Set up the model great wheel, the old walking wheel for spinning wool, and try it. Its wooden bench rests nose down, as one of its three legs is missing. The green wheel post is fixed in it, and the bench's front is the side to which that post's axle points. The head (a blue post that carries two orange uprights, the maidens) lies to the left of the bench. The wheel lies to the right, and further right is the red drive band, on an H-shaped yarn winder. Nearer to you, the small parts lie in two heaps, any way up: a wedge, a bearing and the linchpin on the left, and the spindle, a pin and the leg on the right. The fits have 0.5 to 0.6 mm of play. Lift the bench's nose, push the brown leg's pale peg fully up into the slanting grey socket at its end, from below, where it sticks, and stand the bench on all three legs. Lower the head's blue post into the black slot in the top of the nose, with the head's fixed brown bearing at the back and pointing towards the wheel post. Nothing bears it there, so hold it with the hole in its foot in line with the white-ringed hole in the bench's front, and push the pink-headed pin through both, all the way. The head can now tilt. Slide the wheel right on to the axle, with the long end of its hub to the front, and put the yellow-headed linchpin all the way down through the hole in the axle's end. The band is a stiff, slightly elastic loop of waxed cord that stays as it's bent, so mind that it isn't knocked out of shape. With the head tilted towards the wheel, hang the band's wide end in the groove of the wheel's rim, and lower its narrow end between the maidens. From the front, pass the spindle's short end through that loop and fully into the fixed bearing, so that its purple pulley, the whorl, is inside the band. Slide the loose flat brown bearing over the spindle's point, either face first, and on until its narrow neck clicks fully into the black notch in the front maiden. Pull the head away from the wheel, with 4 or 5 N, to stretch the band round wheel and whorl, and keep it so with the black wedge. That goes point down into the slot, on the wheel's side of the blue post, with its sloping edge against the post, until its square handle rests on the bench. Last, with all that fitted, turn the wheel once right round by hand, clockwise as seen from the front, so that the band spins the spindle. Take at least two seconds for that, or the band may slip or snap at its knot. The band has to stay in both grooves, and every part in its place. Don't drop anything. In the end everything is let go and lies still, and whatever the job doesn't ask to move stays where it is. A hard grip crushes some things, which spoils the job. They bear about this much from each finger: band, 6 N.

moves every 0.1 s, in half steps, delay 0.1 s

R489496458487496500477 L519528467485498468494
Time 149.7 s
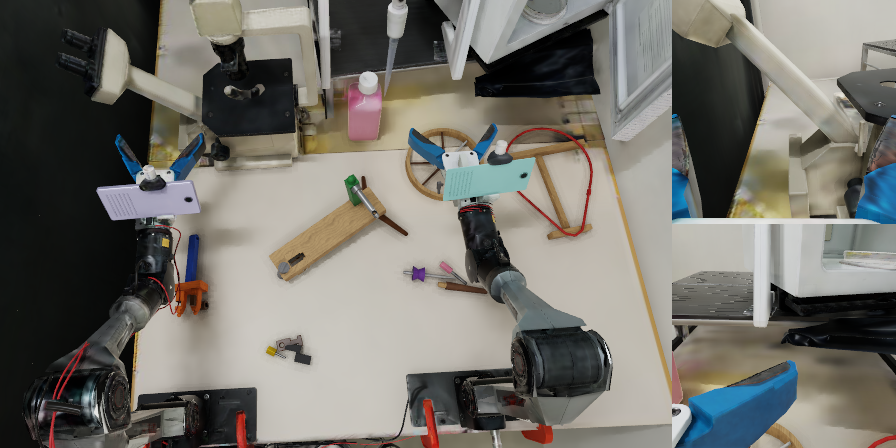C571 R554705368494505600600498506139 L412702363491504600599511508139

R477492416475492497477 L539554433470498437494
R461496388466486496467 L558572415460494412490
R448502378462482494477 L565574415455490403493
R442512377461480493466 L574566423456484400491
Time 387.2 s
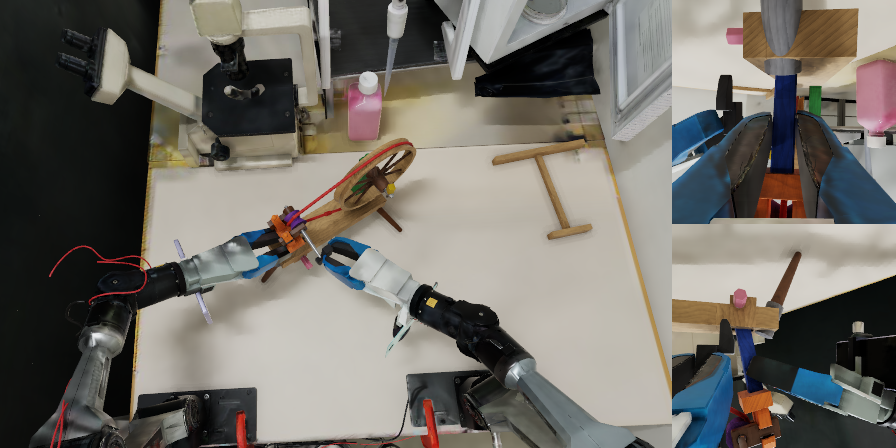C571 R491714303424547545442484420015 L475712312577549541452502588016

R498492504
R500496503
hold
hold
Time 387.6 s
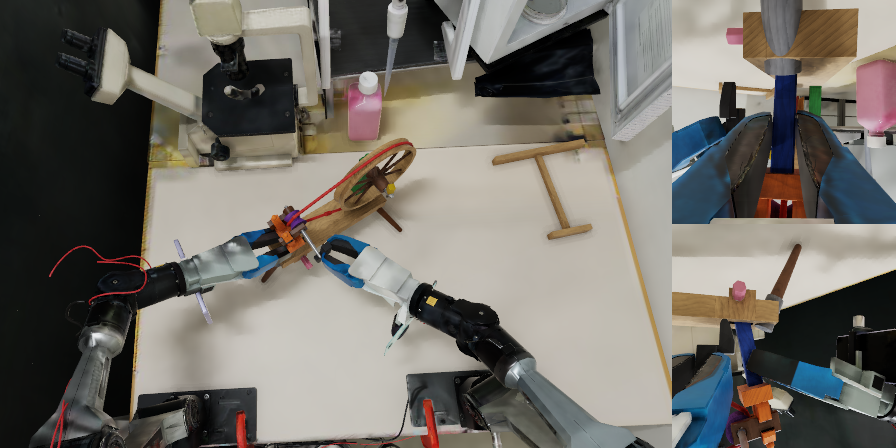C571 R491712304424546546442484420015 L475712312577549541452502588016

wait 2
R492500512
R482500525 L499500498500500497490
R475500536498500501490
R472500535
R479498522
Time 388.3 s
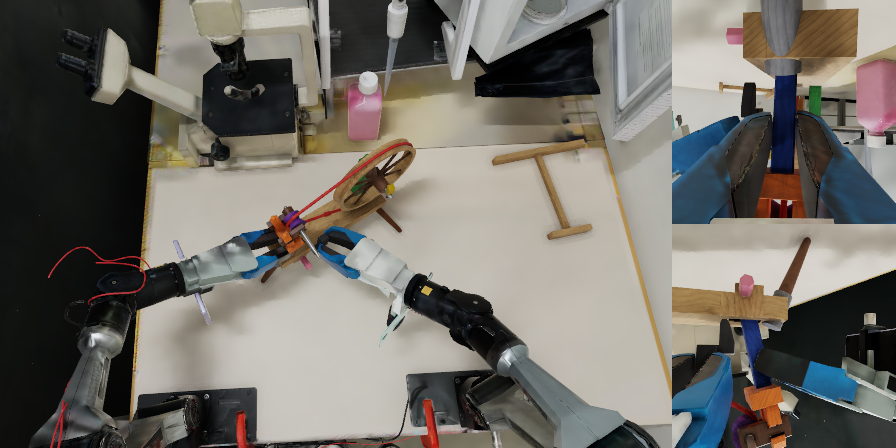C571 R489713309425546547441483421015 L475712312577549541452502588016

R481498515 L500500500502500496490
R482500512
R480500511
R482498509
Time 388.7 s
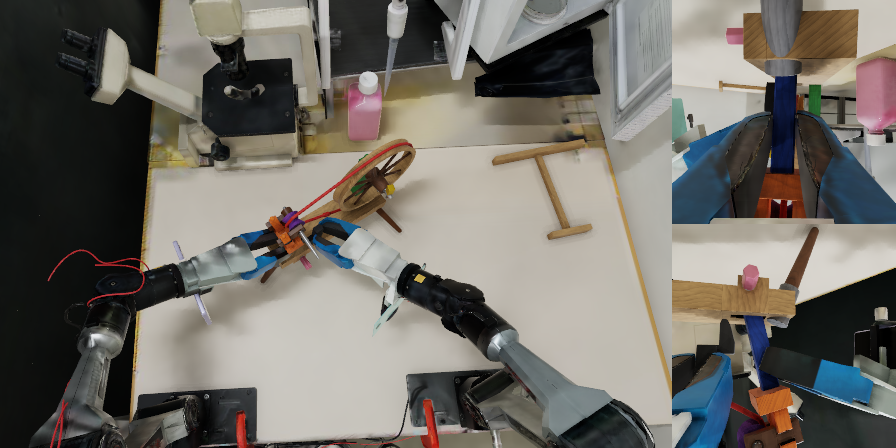C571 R486713313425546547441483421015 L474712312578548541452502588016

R484498505
R484500503
R483502501
R483504501 L500500500
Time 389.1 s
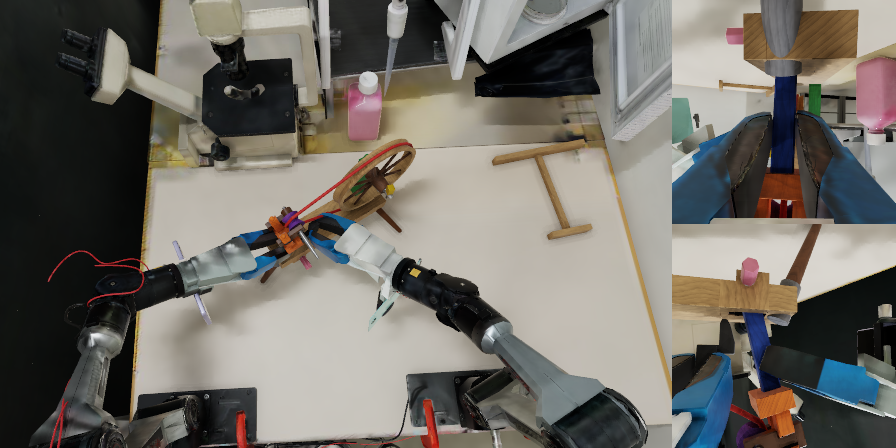C571 R484713315424546547441483421015 L474712312578547541452502588016

R486502498
R492502496
R495502497
R496502495
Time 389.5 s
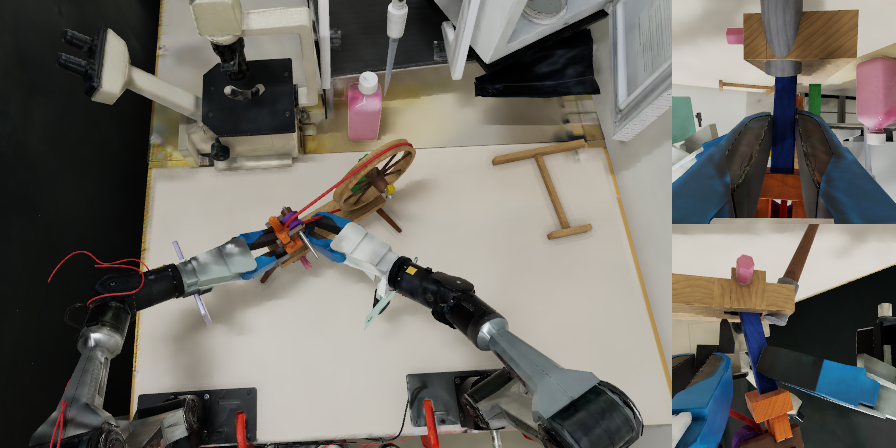C571 R483713315424546546441482421015 L474712312578547541452502588016

R496502495
R496502495
R497502497
hold
hold
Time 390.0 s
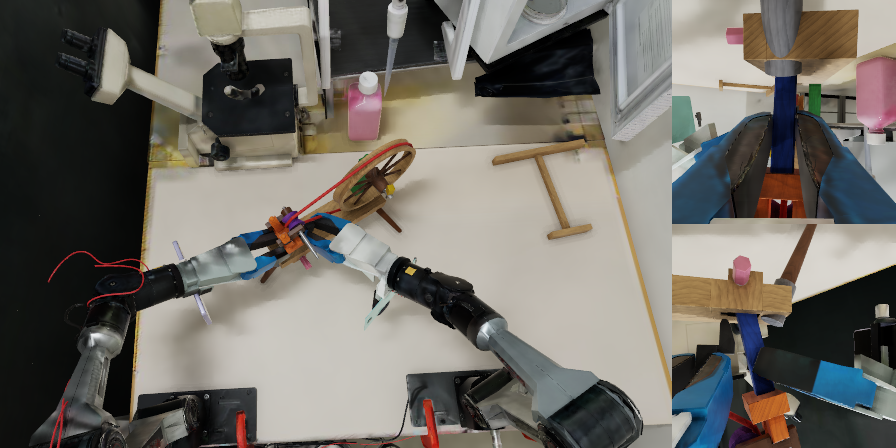C571 R482713315424546546442482421015 L474712312578547541452502588016

hold
R497506497
R495508497499498498490
R496512498
R499516498
R497516497
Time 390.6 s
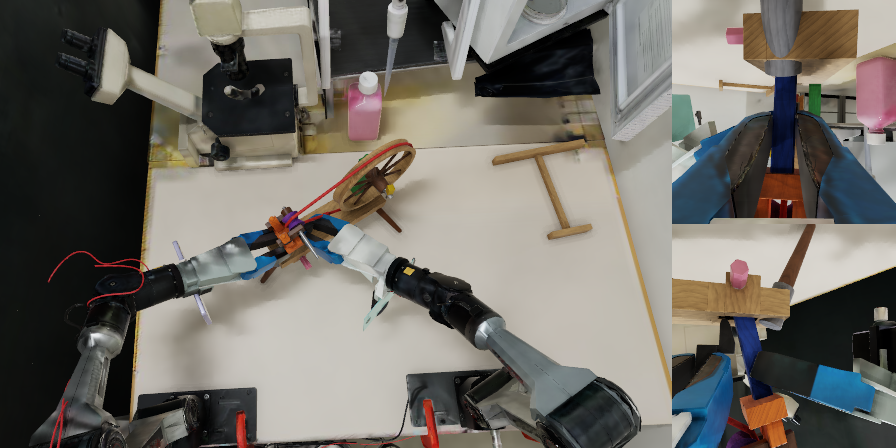C571 R482714315424546545442483420015 L474712312578547541452502588016

R497516497
R497514497
R499514496
R499514496
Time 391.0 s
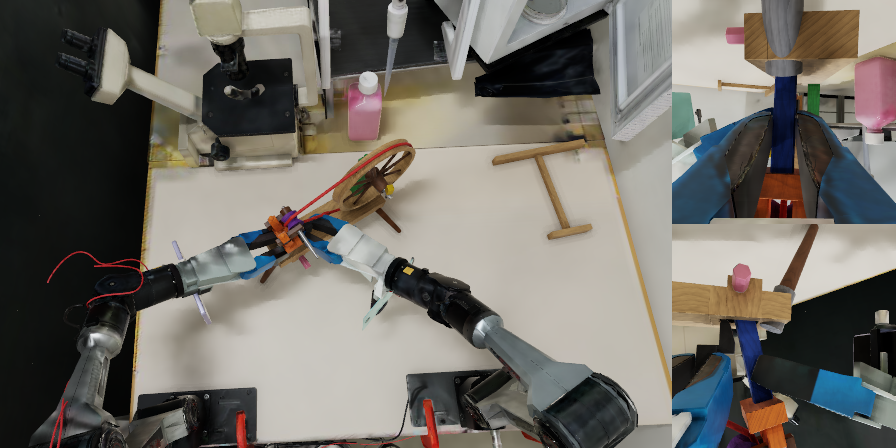C571 R481715315424546546442484420015 L474712312578547542452502588016

R501514494 L503500497
R501514494
R501514494
R499512493
R499512496
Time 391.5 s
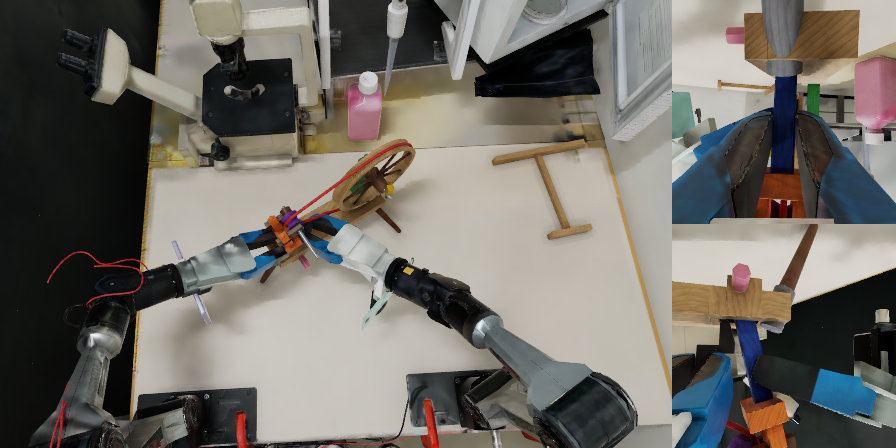C571 R481715315424545546442483420015 L474712312578547542452502588016

R499512496
R499510496
R501510494
R501510494
R501512494
R499510496
R501510494
R501510494
R499510496
R497510497
R497508500
R496508501
R497508500
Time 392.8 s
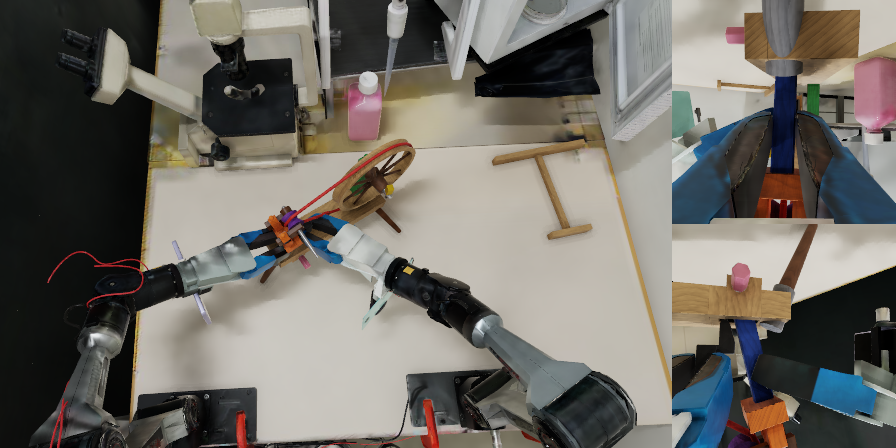C571 R481715315423545546442482420015 L474712312577547542452502587016

R497508500
R497508500
R497508500
R497508500
R497508500
R499508498
R499508498
R499508498
R497508500
R499508498
R499508498
R499508498
R499508496
R501508492
R504508489
R506508485
R506508488
R506508488
R505508491
R505508491
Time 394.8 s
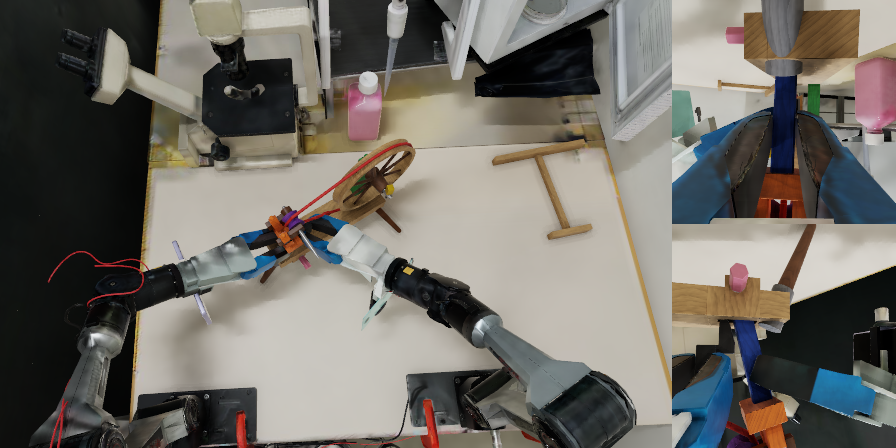C571 R481715315423545545442482420015 L474712312578547542452502588016

R505504493
R506502495
R506502495
R505502496
R505502496
R503502497
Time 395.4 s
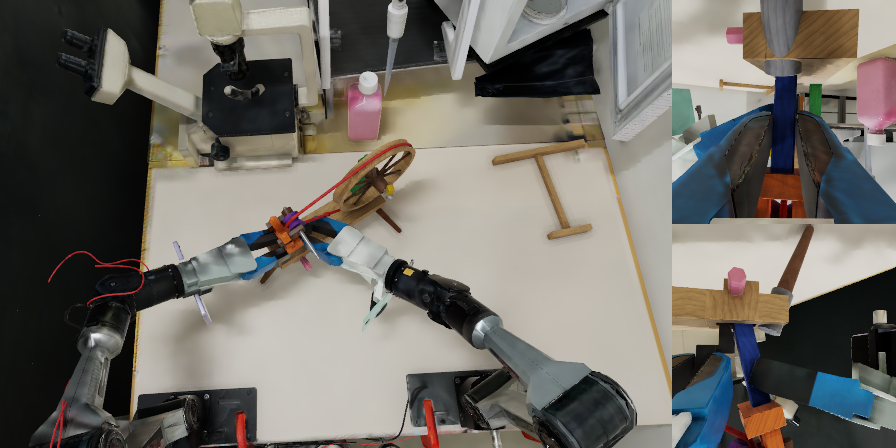C571 R481716314423546545442482420015 L474712312578547541452503588016

R503502497 L497500503
L497500503
L498500504
L498500504
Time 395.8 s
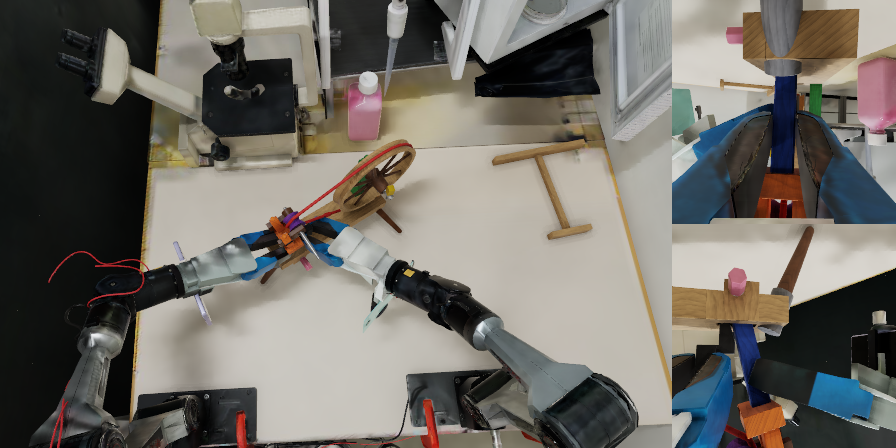C571 R481716314423546545442482420015 L475712311578547541452503588016

L497500503
R501506502 L497500503503500500490
R501508502501500502490 L497500503503500497490
R501510502 L497500503
R501514502 L496500501
R501518502 L496500501503500497490
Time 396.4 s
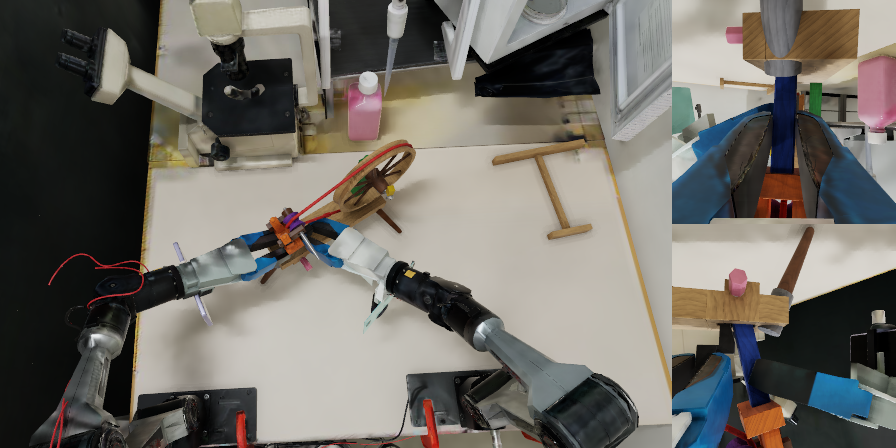C571 R482716314423545546443483420015 L475712311578546541452503588016

R498524501 L496500501
R498526501 L496500501
R500528500 L496500501503500497490
R501528502
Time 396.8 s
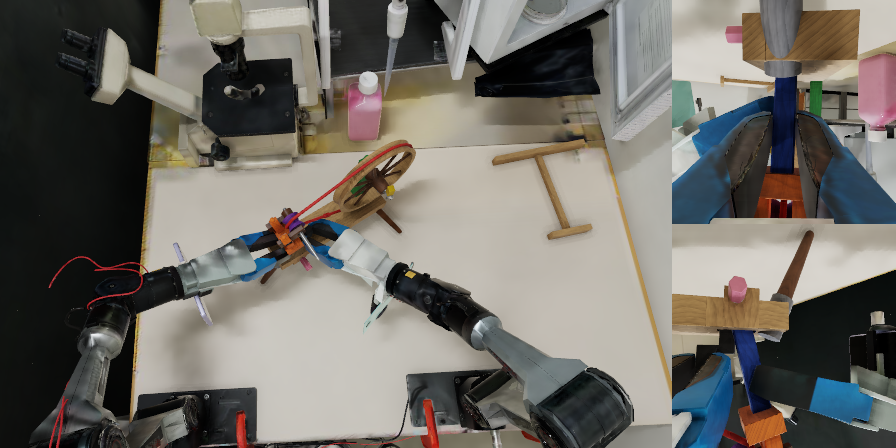C571 R481717313423544546443482420015 L474712311579545541453502588016

R501528502
R501528502
R501530502496500498490
R501530502
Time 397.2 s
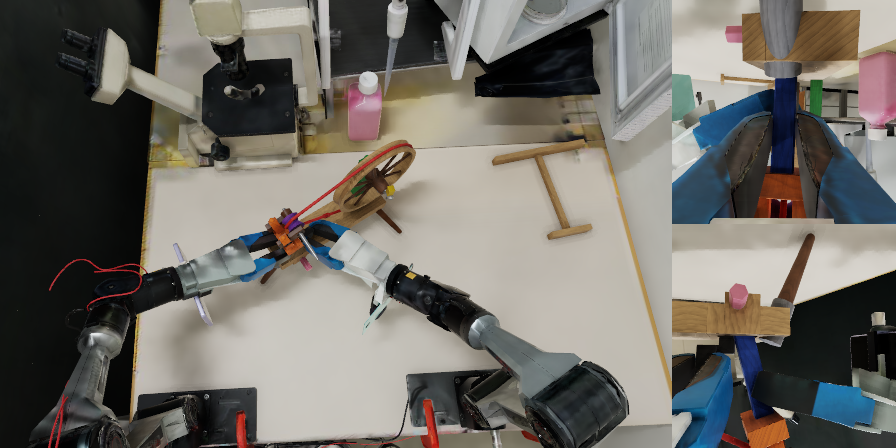C571 R482719313422543546443482420015 L474712311580544542453502588016

R501528502496498495490
R501528502497498493490
R501528502497500493490
R501528502495500494490
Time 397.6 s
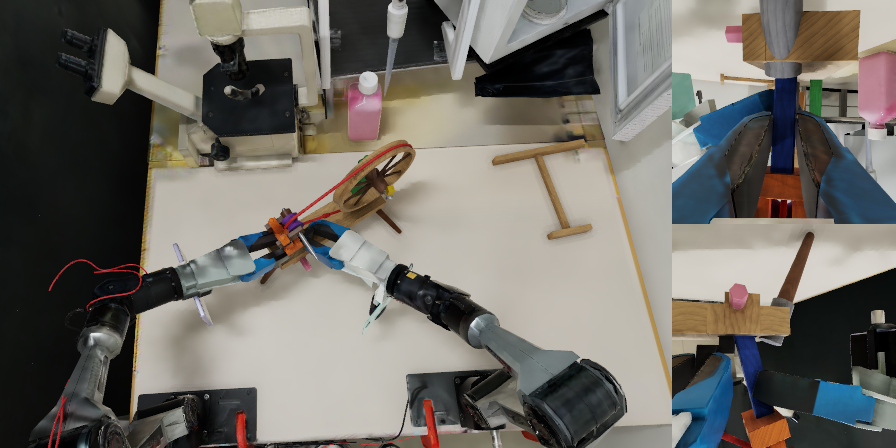C571 R481719314422542546443481420015 L474712311580544542453502588016

R501528502497500493490
R501526502498500494490
R500526500498500494490
R501526502497500493490
R503526500495500494490
R503524500495500494490
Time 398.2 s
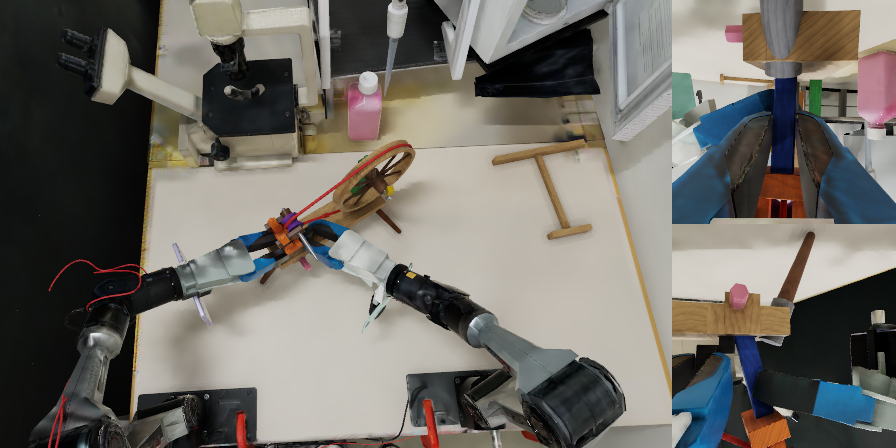C571 R481719314422542546443481420015 L474712311580544542452502588016

R503524500495500494490
R503524500497500493490
R503524500497500493490
R503524500497500493490
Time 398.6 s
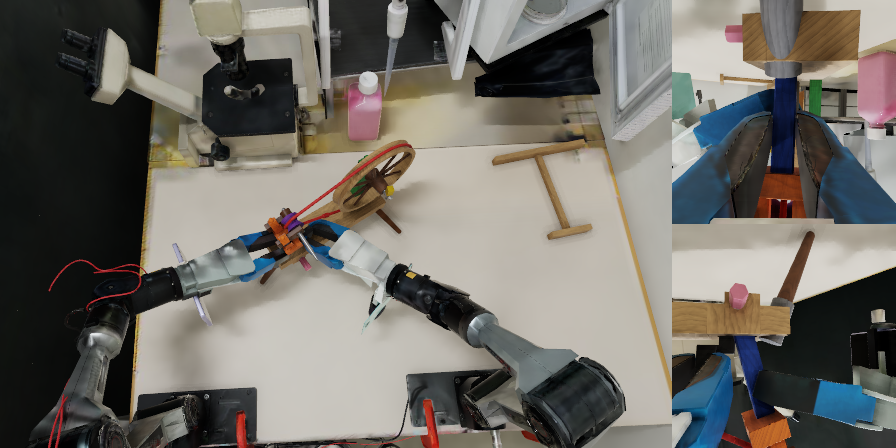C571 R481719314422542546443481420015 L474712311580544542452502588016

R503524500498500494490
R503516500497500493490
R506510501494498492490
R507504502492500491490
R507498502492498491490
R507502502495500494490
R506506501
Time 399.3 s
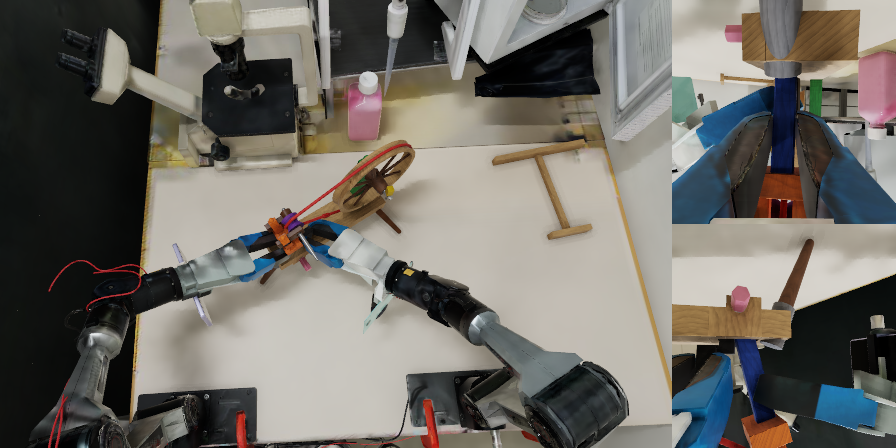C571 R481719314423546543443480420015 L474712311580544542453502588016

R503510500
R503514500
R503518500
R503522500
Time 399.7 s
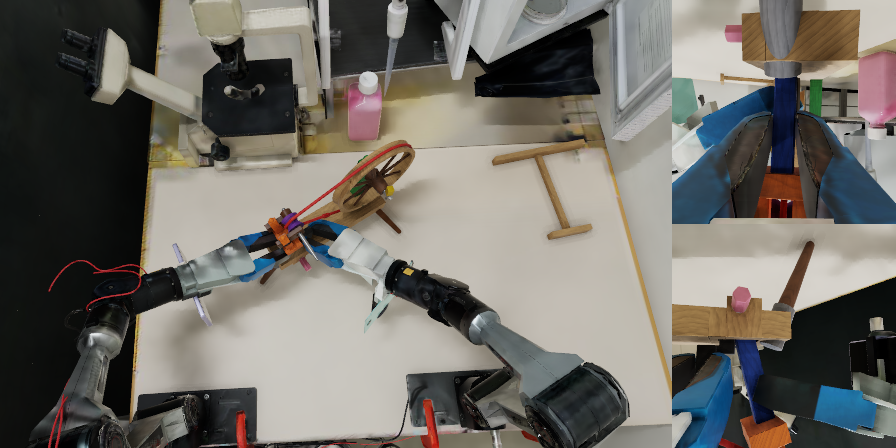C571 R481720314423547543444481419015 L474712311580544542453502588016

R503522500
R503520500
R503520500
R503520500
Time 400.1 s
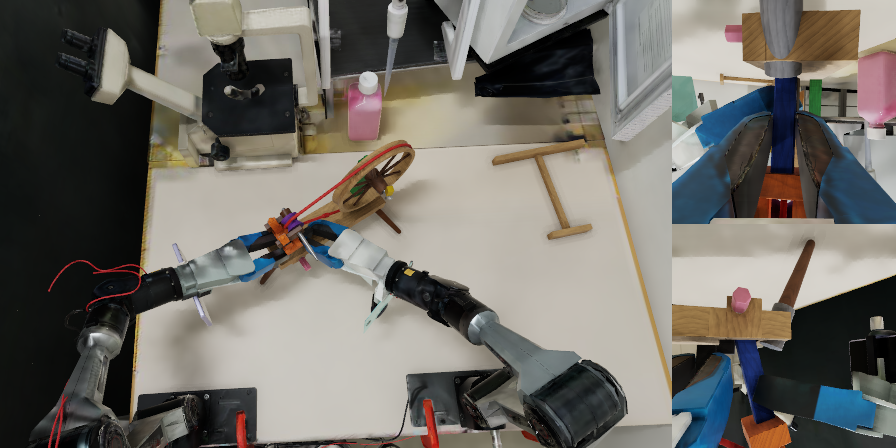C571 R481720314422546544444481419015 L474712311580544542452502588016

R504520499
R504520499
R503520500
R503520500
R504520499
R504520499
R504518499
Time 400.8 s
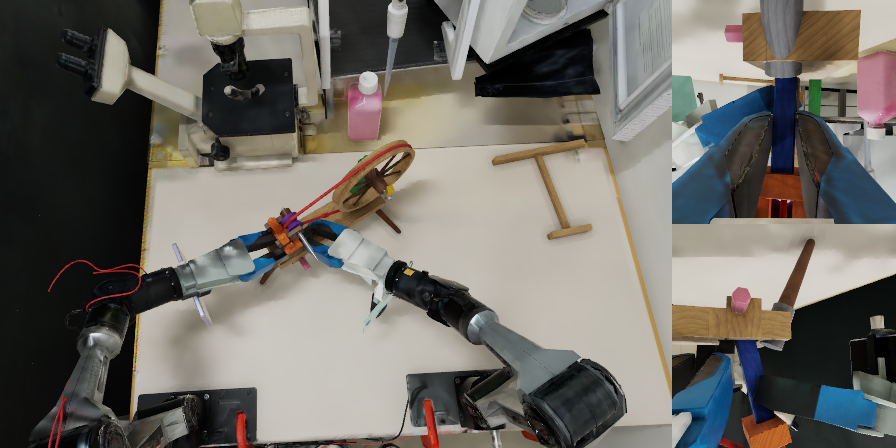C571 R481720314422545544444481420015 L474712311579544542452502588016

R504518499
R504520499
R504520499
R506520501
R508522501
R510522502
R508520501
R508522501
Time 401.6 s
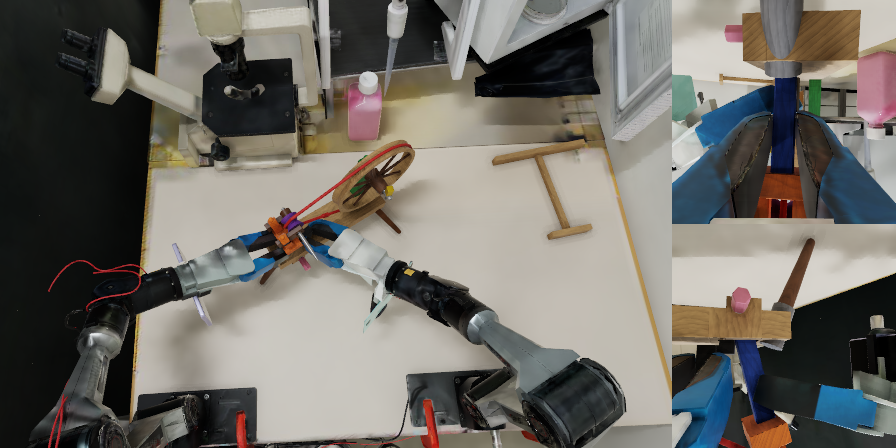C571 R481720314422545544444481420015 L474712311579544542452502588016

R508522501
R508522501
R508522501
R508522501
R508522501
R508520501
R508520501
R508522501496502495490
R508522501
R508520501
R508518501
R508518501
R508520501 L499500498
R508520501 L497500497
R508520501 L496500495
R508520501 L493500495502500499490
R508524501496502495490 L493500495
R508524501496502495490 L494500492
R510524500496502495490 L495500491
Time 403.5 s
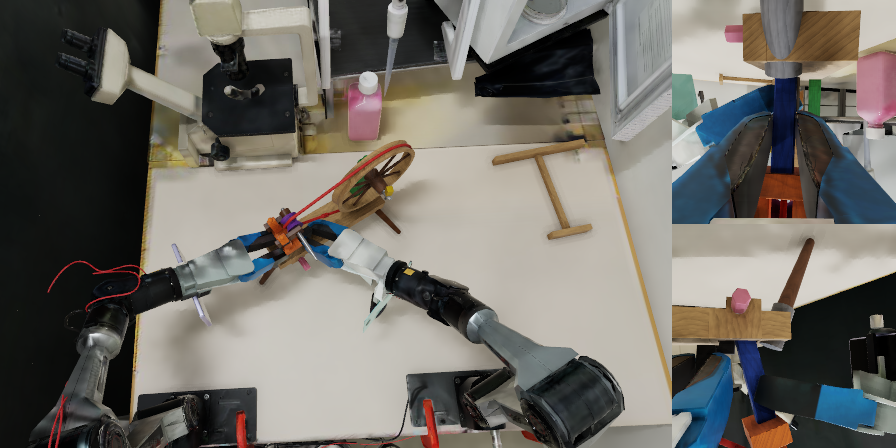C571 R481720314422545543444480419015 L474712311579544542452502588016

R510526500495502494490 L497500493
R511528501497502493490 L498500494
R511528501497502493490 L498500494
R512528498497502493490 L498500494
R511526501497502493490 L498500494
R511526501497502493490 L498500494
R513526500495502494490 L498500494
R511526501497502493490 L498500494
R510526500495502494490 L498500494
R510526500497502493490 L498500494
R513526500497502493490 L498500494
R513526500497502493490 L498500494
R511526501495502494490 L498500494
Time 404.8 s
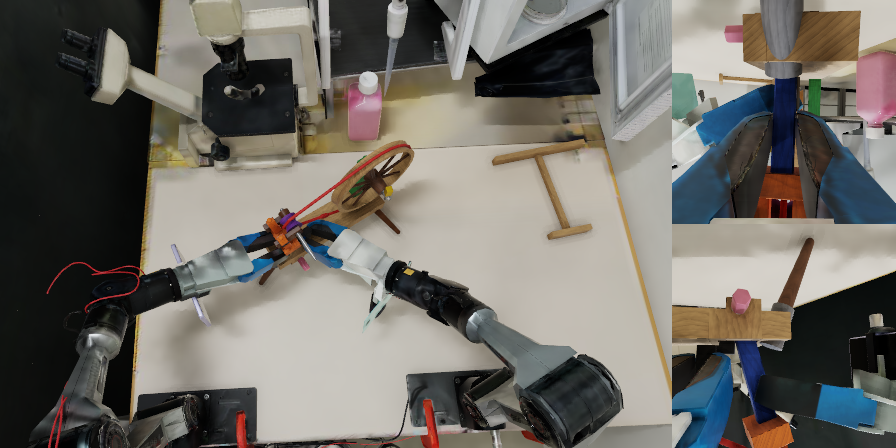C571 R481720314421544543445480419015 L473712311579543542452502588016

R510526500495502494490 L498500494
R510526500495502494490 L498500494
R512526498497502493490 L498500494
R513526500497502493490 L498500494
R510526500497504493490 L498500494
R510526500497504490490 L498500494
R512528498497504490490 L498500494
R512528498498506488490 L499500493
R512528498497506487490 L499500493
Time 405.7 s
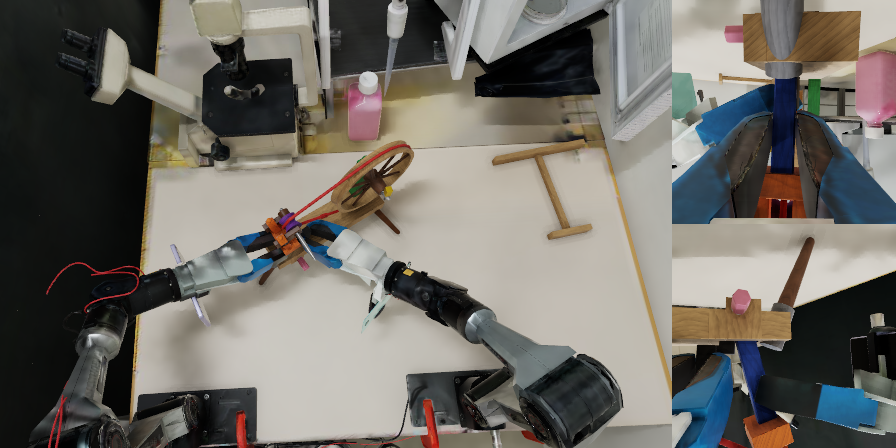C571 R480720314422544544444480420015 L473712311579543543452502588016

R513528497497506487490 L499500493
R514526499498506488490 L501500494
R513526500500506487490 L501500494
R513524500498504488490 L501500494
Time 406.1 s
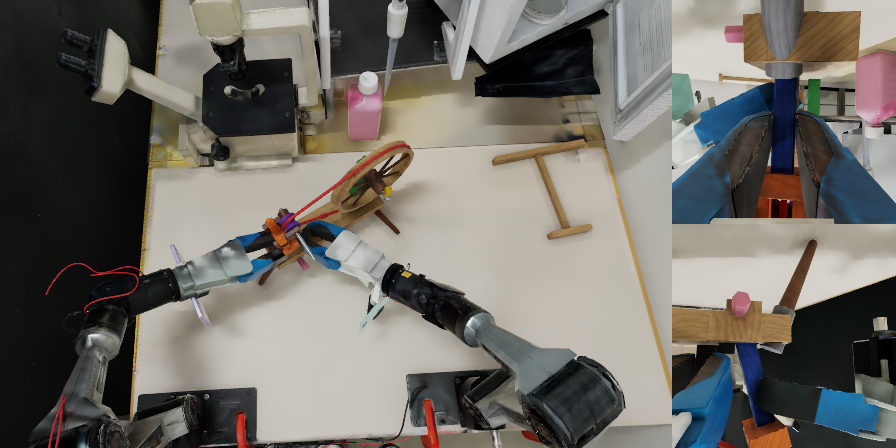C571 R480720314423545546442482420015 L473712311579543543452502588016

R514524499497504490490 L501500494
R514524499497504490490 L501500494
R514524499497504490490 L501500494
R513524500497502490490 L501500494
